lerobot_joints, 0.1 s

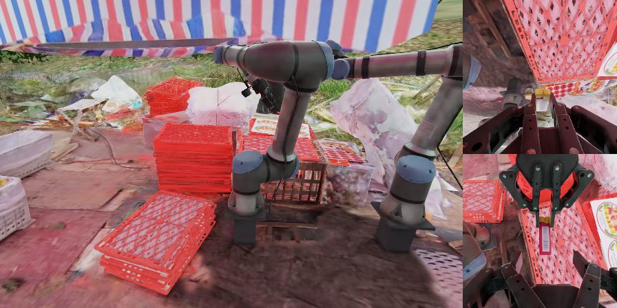R joints -27 -80 -106 -54 97 -12, 334 115 546, 12 48 -87, 97 -24 0, 80. L joints -67 -74 -104 -115 63 312, 350 186 520, -14 -56 -82, 97 -24 -1, 23. Camera -866 293 791, 92 8 -39, 9 -100 0
{"right_j1.pos": -27.4, "right_j2.pos": -80.1, "right_j3.pos": -106.2, "right_j4.pos": -54.4, "right_j5.pos": 96.8, "right_j6.pos": -12.4, "right_grip.pos": 91, "left_j1.pos": -66.6, "left_j2.pos": -73.6, "left_j3.pos": -104.1, "left_j4.pos": -115.4, "left_j5.pos": 63.4, "left_j6.pos": 312.1, "left_grip.pos": 27}

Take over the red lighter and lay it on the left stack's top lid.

{"right_j1.pos": -27.4, "right_j2.pos": -80.1, "right_j3.pos": -106.2, "right_j4.pos": -54.5, "right_j5.pos": 96.8, "right_j6.pos": -12.5, "right_grip.pos": 91, "left_j1.pos": -65.9, "left_j2.pos": -74.6, "left_j3.pos": -103.4, "left_j4.pos": -115.5, "left_j5.pos": 63.6, "left_j6.pos": 312.8, "left_grip.pos": 0}
